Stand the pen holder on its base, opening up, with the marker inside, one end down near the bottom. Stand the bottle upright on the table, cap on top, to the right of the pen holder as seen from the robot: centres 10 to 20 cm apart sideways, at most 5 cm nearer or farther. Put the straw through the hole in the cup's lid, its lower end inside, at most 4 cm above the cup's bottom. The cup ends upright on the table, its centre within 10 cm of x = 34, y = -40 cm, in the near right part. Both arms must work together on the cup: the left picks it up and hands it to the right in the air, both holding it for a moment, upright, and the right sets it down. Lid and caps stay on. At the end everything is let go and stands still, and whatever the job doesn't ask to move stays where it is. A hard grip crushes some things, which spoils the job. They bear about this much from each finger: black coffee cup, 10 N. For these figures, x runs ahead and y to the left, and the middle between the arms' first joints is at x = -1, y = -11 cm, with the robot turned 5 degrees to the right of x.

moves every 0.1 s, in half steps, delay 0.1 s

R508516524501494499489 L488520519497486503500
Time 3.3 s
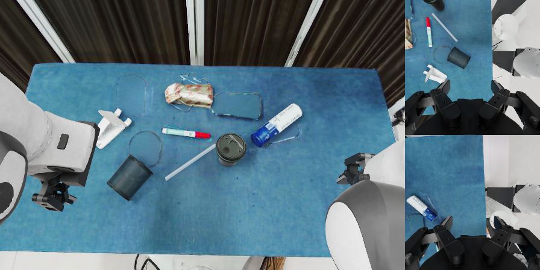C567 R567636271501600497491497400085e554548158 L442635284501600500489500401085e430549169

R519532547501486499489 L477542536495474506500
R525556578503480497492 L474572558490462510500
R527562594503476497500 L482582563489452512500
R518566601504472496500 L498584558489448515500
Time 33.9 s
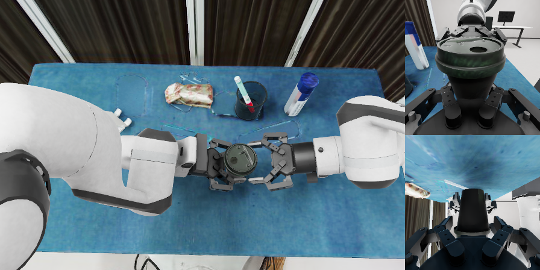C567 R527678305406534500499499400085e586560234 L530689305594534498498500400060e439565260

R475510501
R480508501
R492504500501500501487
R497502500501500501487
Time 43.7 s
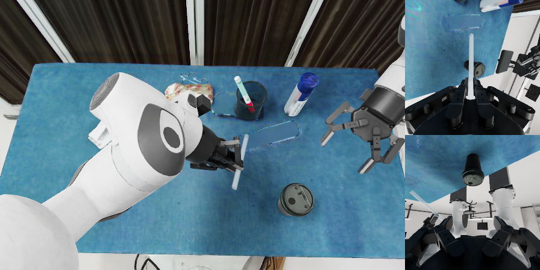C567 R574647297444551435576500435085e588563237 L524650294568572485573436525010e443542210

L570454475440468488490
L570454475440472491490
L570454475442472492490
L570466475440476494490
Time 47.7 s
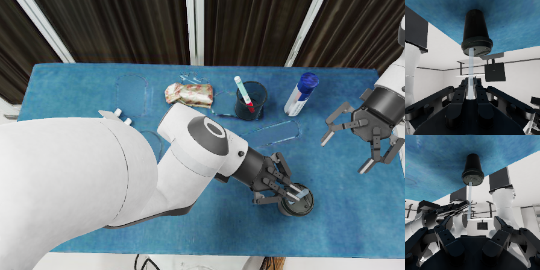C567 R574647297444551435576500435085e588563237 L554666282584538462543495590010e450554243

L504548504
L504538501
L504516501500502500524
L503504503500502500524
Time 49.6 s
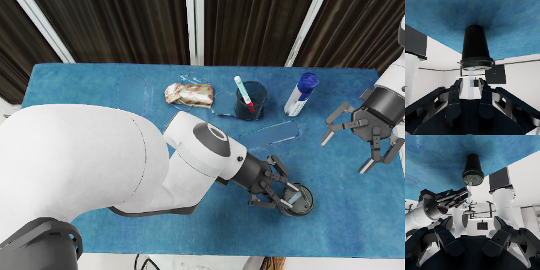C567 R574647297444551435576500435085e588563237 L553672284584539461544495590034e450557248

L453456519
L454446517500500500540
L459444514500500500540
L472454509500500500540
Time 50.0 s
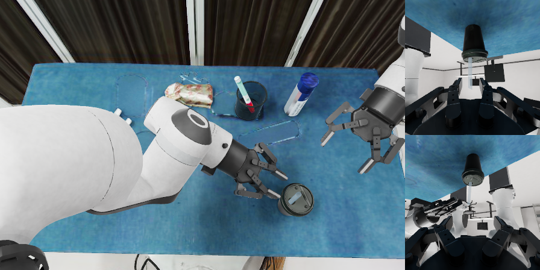C567 R574647297444551435576500435085e588563237 L544662288584538461544495590047e446553242

L476462508500500500538
L489482503500500500528
L496496499500500500519
L501504499500500500510
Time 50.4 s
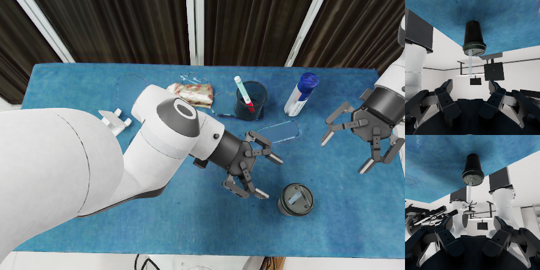C567 R574647297444551435576500435085e588563237 L541657289584538461544495590084e445550238

hold
hold
hold
hold
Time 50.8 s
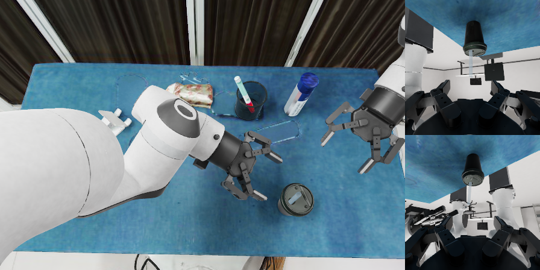C567 R574647297444551435576500435085e588563237 L541657289584538461544495590085e445550238

hold
hold
hold
hold
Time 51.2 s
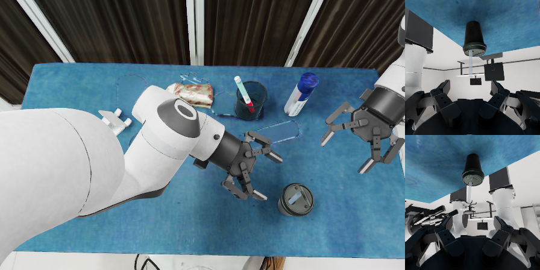C567 R574647297444551435576500435085e588563237 L542657289584538461544495590085e445550238

hold
hold
hold
hold
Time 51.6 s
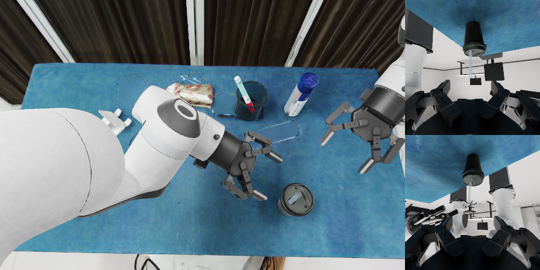C567 R574647297444551435576500435085e588563237 L542657289584538461544495590085e445550238

done
